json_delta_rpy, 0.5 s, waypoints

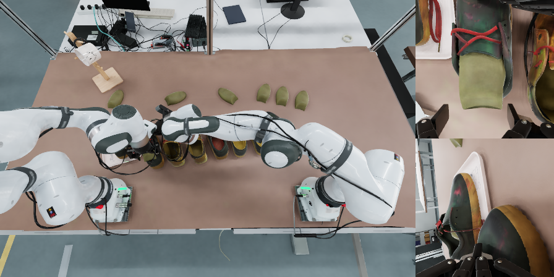R 302 365 87, -9 84 -54, 0 -54 -84, 0. L 157 326 128, -17 9 -98, 27 -95 -14, 80. Camera -48 16 931, 35 1 -94, 0 -100 -1

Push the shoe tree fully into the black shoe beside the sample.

{"right": {"position": {"x": -4.2, "y": -4.1, "z": -12.1}, "rotation": {"roll": -0.2, "pitch": 0.2, "yaw": 0.1}}, "left": {"position": {"x": -15.2, "y": -3.3, "z": 13.5}, "rotation": {"roll": 3.2, "pitch": -1.3, "yaw": 0.4}, "grip": 0.45}}
